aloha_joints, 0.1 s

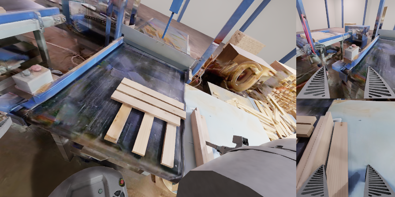R joints -112 -12 69 -115 39 -49 26, 110 -710 34, 53 -31 -79, -52 -86 -1, 119. L joints 128 -3 -8 -164 -5 17 -7, 350 253 194, 93 -2 -38, -2 -100 0, 119. Base. Head -29 51. Camera 68 -4 613, 54 -48 -69, -35 -87 33
[2.242, -0.056, -0.145, -2.856, -0.089, 0.300, -0.121, 0.99, -1.953, -0.202, 1.205, -2.016, 0.688, -0.854, 0.449, 0.99, 0.000, 0.000, 0.000, -0.500, 0.886]

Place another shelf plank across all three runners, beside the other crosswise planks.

[2.242, -0.056, -0.145, -2.856, -0.089, 0.300, -0.121, 0.99, -1.947, -0.202, 1.189, -2.000, 0.678, -0.838, 0.448, 1.00, 0.000, 0.000, 0.000, -0.500, 0.884]
